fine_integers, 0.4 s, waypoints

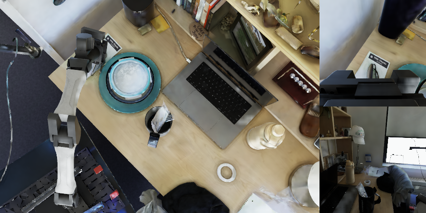R 441 423 20, 56 31 -77, 58 -81 9, 32. Camera 366 -99 1454, 10 13 -99, 80 -60 0
44137,42264,1995,-26919,-9110,-10142,3238

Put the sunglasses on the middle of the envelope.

44109,42237,3039,-26909,-9092,-10151,0
